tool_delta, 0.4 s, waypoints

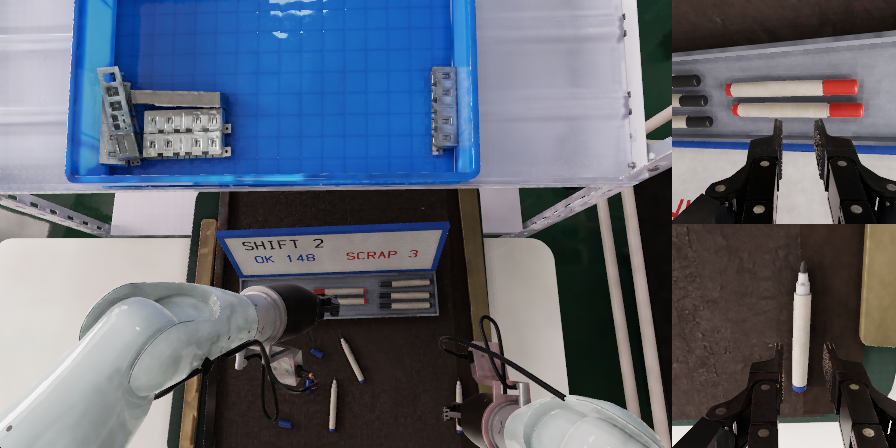R 190 798 -152, -1 100 -9, 100 1 -4, 23. L -50 751 36, 30 95 12, -95 29 15, 18. Camera 871, -4 97 22, 100 5 0

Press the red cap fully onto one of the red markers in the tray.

R500500500500500500501 L491500502501499552499
